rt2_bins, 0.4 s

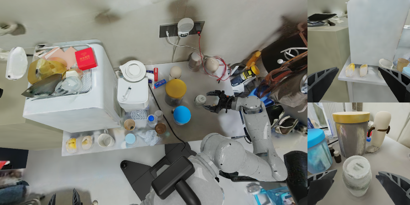R 212 -466 106, 75 42 -50, 49 -87 0, 79. L 252 407 258, 89 -37 -25, -38 -92 -1, 79. Camera 124 19 1033, 28 -21 -94, -61 -79 0

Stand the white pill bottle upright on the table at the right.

0 145 138 118 128 128 129 130 128 128 128 128 128 128 0
